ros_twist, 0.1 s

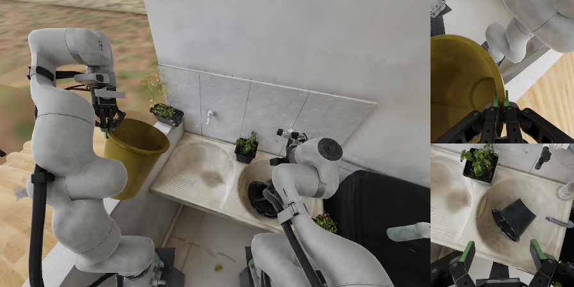R 342 -366 398, 46 0 -89, -1 -100 0, 91. L 328 340 614, -69 -6 -72, -54 71 45, 9. Camera -117 -41 1072, 66 -1 -75, -1 -100 0

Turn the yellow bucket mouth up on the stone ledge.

right_twist: {linear: {x: 0.000, y: 0.000, z: 0.000}, angular: {x: 0.00, y: 0.00, z: 0.00}}
right_gripper: {position: 0.091}
left_twist: {linear: {x: 0.029, y: 0.086, z: -0.018}, angular: {x: -0.42, y: -0.37, z: 0.46}}
left_gripper: {position: 0.000}
